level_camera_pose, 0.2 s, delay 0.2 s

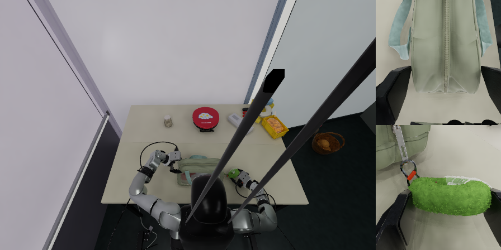R 271 1002 403, -59 36 72, 68 -24 69, 61. L -58 886 410, 71 71 0, 1 -2 -100, 77. Camera 1042, -1 78 62, 100 2 0
R568751351441536572568476569061 L485722352571571500501498400077

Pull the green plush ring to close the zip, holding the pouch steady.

R569752350442538572569476569021 L485722352571571500501498400036
